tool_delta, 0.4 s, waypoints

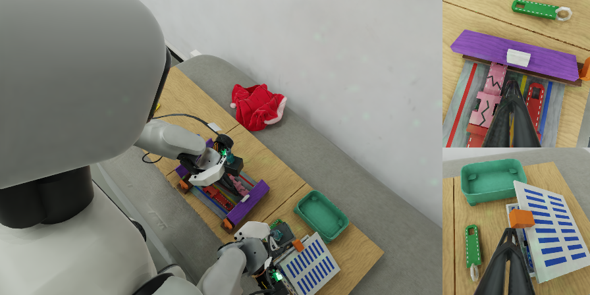R 136 645 188, 78 51 37, 43 0 -90, 0. L 31 675 319, 62 71 -33, -47 0 -88, 0. Camera 755, 0 84 55, 100 0 0

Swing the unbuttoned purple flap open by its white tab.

R518512493500500499500 L503503510500500500500
